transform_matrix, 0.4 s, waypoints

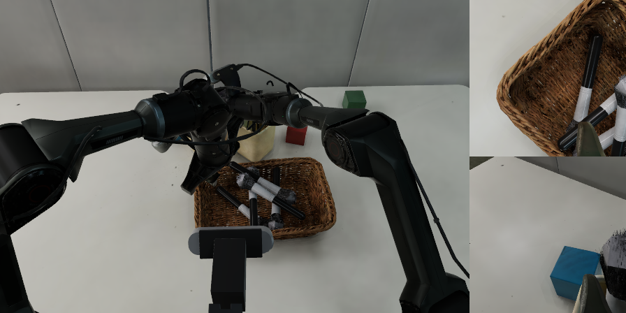R 536 62 139, 52 75 -42, 73 -64 -23, 34. L 287 20 199, 27 -5 -96, 78 -57 25, 39. Camera -240 -1 834, 66 -2 -75, -3 -100 0
right matrix: 0.438 0.734 0.519 0.536 0.188 -0.639 0.746 0.062 0.879 -0.230 -0.418 0.139; gripper: 0.034
left matrix: 0.563 0.780 0.274 0.287 0.818 -0.573 -0.050 0.020 0.118 0.252 -0.960 0.199; gripper: 0.039

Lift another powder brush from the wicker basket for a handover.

right matrix: 0.417 0.753 0.508 0.461 0.226 -0.628 0.745 -0.008 0.880 -0.196 -0.433 0.275; gripper: 0.050
left matrix: 0.562 0.781 0.274 0.287 0.819 -0.572 -0.049 0.020 0.119 0.252 -0.960 0.199; gripper: 0.040
